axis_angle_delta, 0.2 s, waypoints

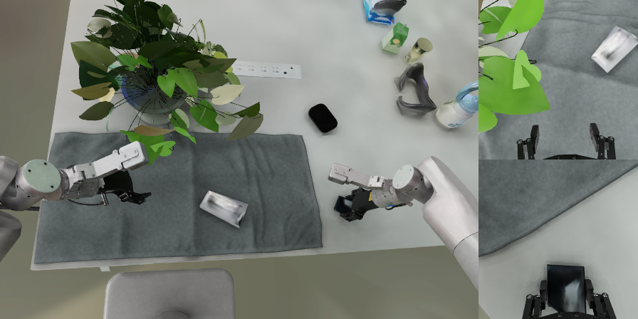R 338 -495 18, 6 11 -99, 89 -45 0, 50. L 393 77 99, 28 -61 -74, -94 -34 -7, 70. Camera 147 -1 860, 36 -20 -91, -7 -98 19

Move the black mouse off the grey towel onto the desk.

right position: 0.0 0.0 0.0; gripper: 7.0
left position: 0.0 0.0 0.0; rotation: -0.09 -0.72 0.69 0.1
